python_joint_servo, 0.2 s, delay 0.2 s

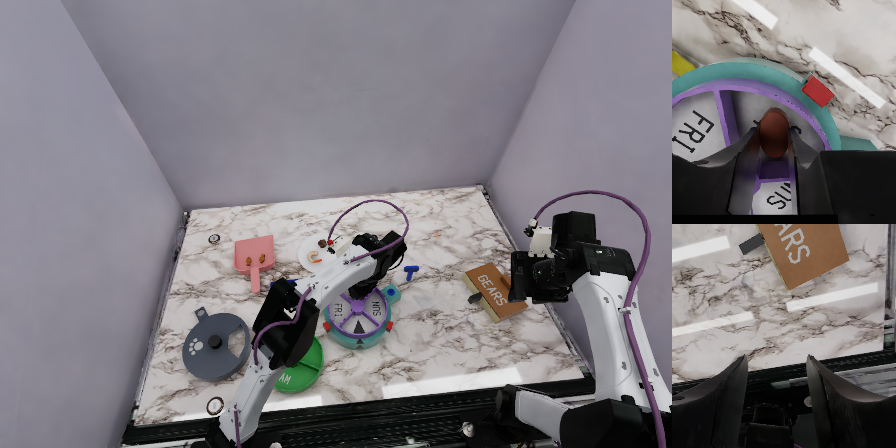R joints -20 66 70 -68 -4 -9, 218 -371 208, 42 -8 -91, -17 -98 1, 48. L joints -49 132 117 -71 -29 -85, 347 -5 74, 40 29 -87, 60 -80 1, 22. Camera -100 73 882, 65 -4 -76, -9 -100 -2
right.servo_j([-0.350, 1.159, 1.228, -1.195, -0.065, -0.152])
right.gripper.move(0.048)
left.servo_j([-0.849, 2.306, 2.039, -1.245, -0.506, -1.485])
left.gripper.move(0.022)

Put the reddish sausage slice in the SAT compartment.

right.gripper.move(0.049)
left.servo_j([-0.848, 2.301, 2.041, -1.260, -0.507, -1.484])
left.gripper.move(0.000)
